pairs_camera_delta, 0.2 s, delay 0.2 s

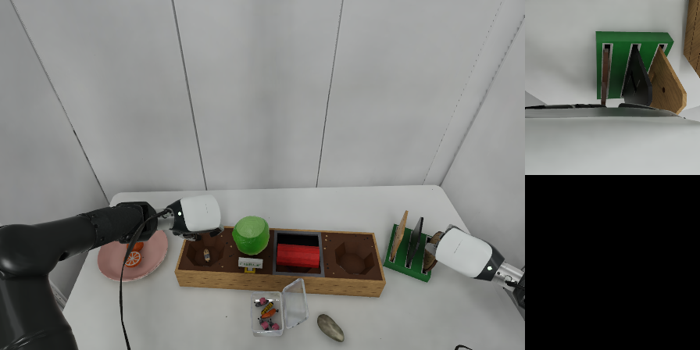R 457 188 819, 10 28 95, -92 -33 20, 11, tips -57 137 170, -52 170 164, -41 122 106, -58 127 97, -85 124 93. L -153 162 851, -9 49 87, 96 -20 21, 23, tips -6 131 184, -6 174 180, 5 124 115, 24 129 113, 45 130 116. Camera 834, -1 -74 -68

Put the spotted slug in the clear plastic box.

R: position x=+0 y=-2 z=-2 rotation rx=+0.6 ry=+0.1 rz=+0.1 grip=+6 thumb thumb_x=+0 thumb_y=+0 thumb_z=+0 index index_x=+0 index_y=-1 index_z=+0 | L: position x=-12 y=+6 z=+25 rotation rx=-2.2 ry=-2.9 rz=-4.2 grip=+7 thumb thumb_x=+0 thumb_y=+0 thumb_z=+0 index index_x=+0 index_y=+0 index_z=+0
